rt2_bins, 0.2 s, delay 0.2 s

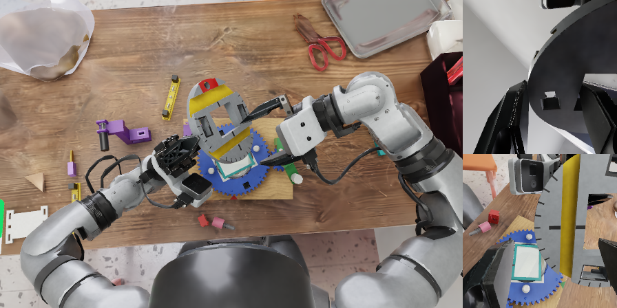R 249 -39 243, -16 83 -53, 84 40 37, 67. L 255 44 269, 21 -66 73, 54 -54 -64, 40. Camera 106 9 737, 24 -1 -97, -5 -100 0

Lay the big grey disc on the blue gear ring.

0 128 129 127 128 128 128 39 128 128 128 128 128 128 255
